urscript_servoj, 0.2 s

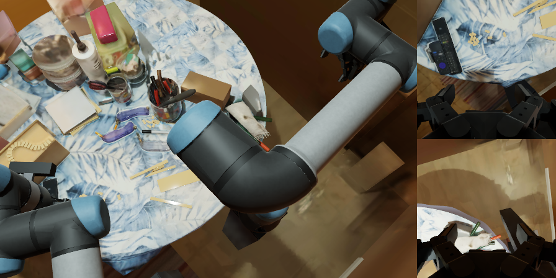R joints -267 -104 104 -90 -90 18, 156 -605 332, 0 0 -100, -97 26 0, 85. L joints -205 -117 116 -89 -89 17, 325 233 302, 0 2 -100, -66 -75 -1, 85. Camera -21 18 1106, 29 -24 -93, -64 -77 0
servoj([-4.6578, -1.8232, 1.8205, -1.5632, -1.5718, 0.3172]) # right
rq_move(0) # right
servoj([-3.5728, -2.0441, 2.0318, -1.5462, -1.5546, 0.2901]) # left
rq_move(0) # left

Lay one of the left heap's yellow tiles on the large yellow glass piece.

servoj([-4.9268, -1.7689, 1.7693, -1.5662, -1.5718, 0.3170]) # right
